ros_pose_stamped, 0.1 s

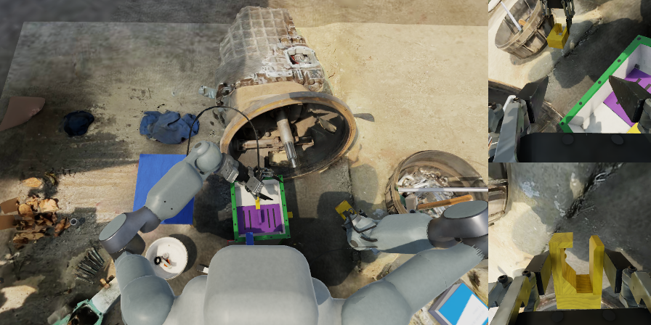R 367 -375 149, 39 -14 -91, -57 74 -36, 52. L 429 -82 282, -19 -80 -57, -72 51 -47, 71. Camera 7 17 1583, 38 1 -93, 2 -100 -1
right_pose: {position: {x: 0.3672, y: -0.3745, z: 0.1487}, orientation: {x: -0.335, y: 0.918, z: -0.135, w: 0.164}}
right_gripper: {position: 0.0521}
left_pose: {position: {x: 0.4292, y: -0.0818, z: 0.2822}, orientation: {x: 0.316, y: -0.828, z: 0.383, w: 0.261}}
left_gripper: {position: 0.0705}

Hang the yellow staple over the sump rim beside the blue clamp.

right_pose: {position: {x: 0.3701, y: -0.3596, z: 0.1507}, orientation: {x: -0.332, y: 0.916, z: -0.138, w: 0.178}}
right_gripper: {position: 0.0113}
left_pose: {position: {x: 0.4291, y: -0.0819, z: 0.2823}, orientation: {x: 0.316, y: -0.828, z: 0.383, w: 0.261}}
left_gripper: {position: 0.0708}
